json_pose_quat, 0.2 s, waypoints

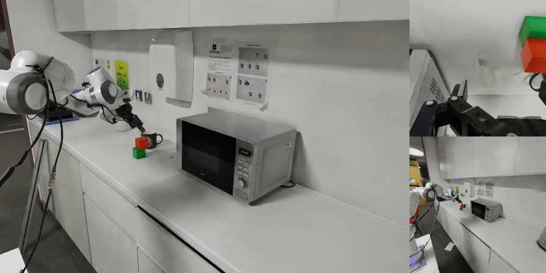R 717 370 180, 55 0 -83, 0 100 1, 87. Camera 89 -783 571, 64 70 -31, 74 -67 2
{"arm": {"position": [0.717, 0.370, 0.180], "rotation": [0.288, 0.003, 0.958, 0.003], "gripper": 0.087}}

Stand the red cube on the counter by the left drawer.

{"arm": {"position": [0.723, 0.407, 0.172], "rotation": [0.294, 0.011, 0.956, -0.005]}}
